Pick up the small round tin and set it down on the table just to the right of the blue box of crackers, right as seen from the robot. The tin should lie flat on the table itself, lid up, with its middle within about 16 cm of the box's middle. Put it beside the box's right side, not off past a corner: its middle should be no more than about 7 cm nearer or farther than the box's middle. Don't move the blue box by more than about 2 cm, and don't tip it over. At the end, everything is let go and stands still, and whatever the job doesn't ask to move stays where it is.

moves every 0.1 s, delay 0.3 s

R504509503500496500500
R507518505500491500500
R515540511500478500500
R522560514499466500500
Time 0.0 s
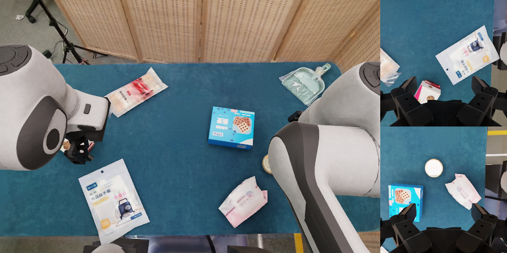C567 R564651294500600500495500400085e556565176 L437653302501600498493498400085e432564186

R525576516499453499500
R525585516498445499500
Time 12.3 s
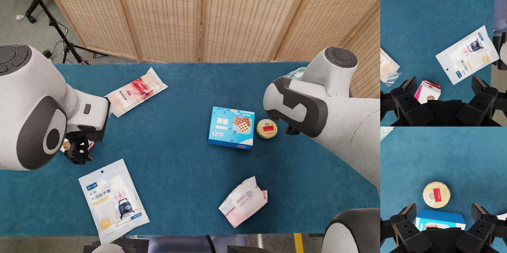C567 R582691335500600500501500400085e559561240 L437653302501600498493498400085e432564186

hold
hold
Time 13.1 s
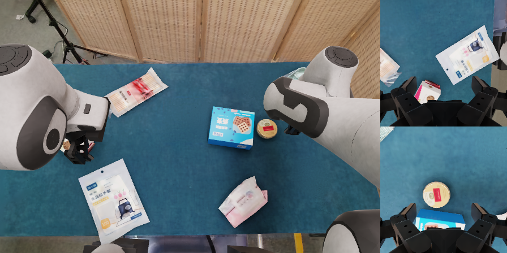C567 R582691335500600500501500400085e559561239 L437653302501600498493498400085e432564186

hold
hold
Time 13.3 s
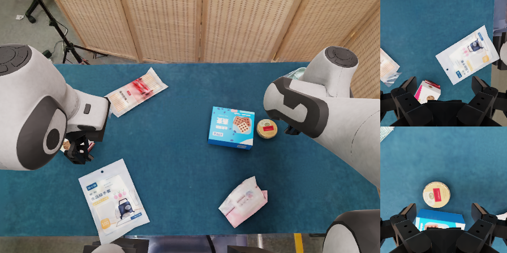C567 R582691335500600500501500400085e559561239 L437653302501600498493498400085e432564186

done
